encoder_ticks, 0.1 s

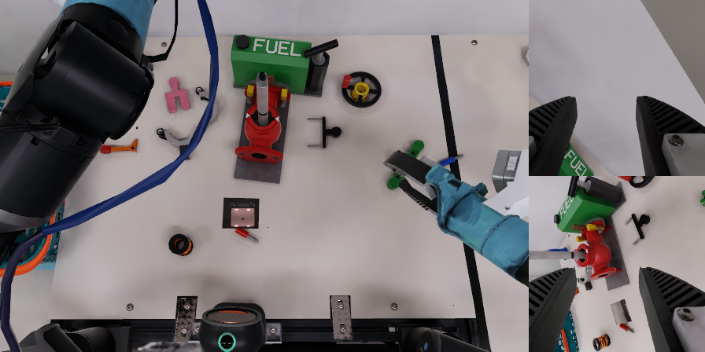R joints -22 51 -34 54 54 -6, 259 -210 198, 68 45 -59, -30 -57 -77, 53. L joints -41 96 -109 50 59 -101, 452 116 414, 93 8 -36, 33 -61 72, 51. Camera 106 -15 709, 28 1 -96, 0 -100 -1
1802,2624,1662,2668,2660,1984,53,1583,3135,810,2618,2721,899,51

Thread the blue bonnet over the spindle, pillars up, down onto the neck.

1802,2624,1662,2668,2660,1984,53,1604,3184,817,2654,2746,880,53
